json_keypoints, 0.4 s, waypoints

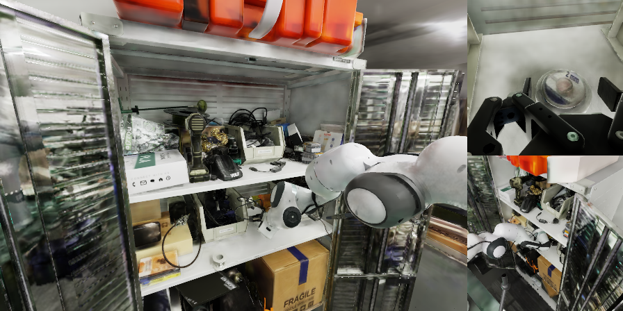R 875 -78 33, 84 -22 -50, -25 -97 0, 80. Camera 162 450 545, 86 -46 -21, -47 -88 0
{"arm": {"points": [774.6, -51.5, 92.4, 887.8, -29.4, 32.3, 862.8, -126.2, 32.8]}}

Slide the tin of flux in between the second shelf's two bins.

{"arm": {"points": [776.1, -53.8, 87.1, 889.5, -31.3, 27.3, 864.4, -128.7, 27.7]}}
